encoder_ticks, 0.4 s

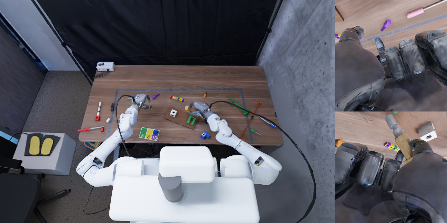R joints -56 -56 -31 -132 -20 -36 11, 498 -93 123, 13 45 -88, -98 21 -3, 19, tips -49 -151 237, -47 -179 238, -25 -147 137, -3 -149 133, 15 -155 126. L joints 57 58 20 -128 27 35 -19, 547 193 149, 16 -23 -96, 95 30 8, 27, tips -71 149 226, -71 183 227, -35 153 129, -16 156 127, 5 164 120. Camera -160 41 1321, 48 2 -88, -1 -100 -2
1407,1410,1697,541,1819,1636,2177,19,-49,-151,237,-47,-179,238,-25,-147,137,-3,-149,133,15,-155,126,2702,2707,2273,586,2355,2441,1829,27,-71,149,226,-71,183,227,-35,153,129,-16,156,127,5,164,120

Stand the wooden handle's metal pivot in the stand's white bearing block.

1383,1525,1702,643,1888,1779,2058,0,-49,-151,237,-47,-179,238,-25,-147,137,-3,-149,133,15,-155,126,2702,2707,2273,586,2355,2441,1829,30,-71,149,226,-71,183,227,-35,153,129,-16,156,127,5,164,120
